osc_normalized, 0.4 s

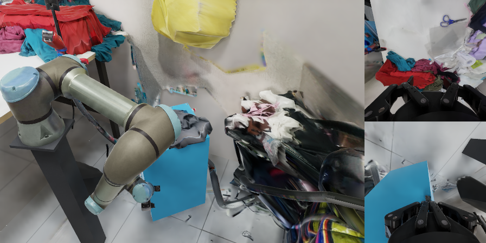R 143 -579 -479, 61 13 -78, -22 98 -1, 0. L 374 323 426, 48 -2 -88, 3 100 -1, 87. Camera -635 -864 652, 75 11 -65, 13 -99 -1

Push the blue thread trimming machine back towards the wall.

[0.015, 0.041, 0.019, -0.001, -0.003, 0.012, 1.00, 0.000, 0.000, 0.000, 0.000, 0.000, 0.000, -0.99]
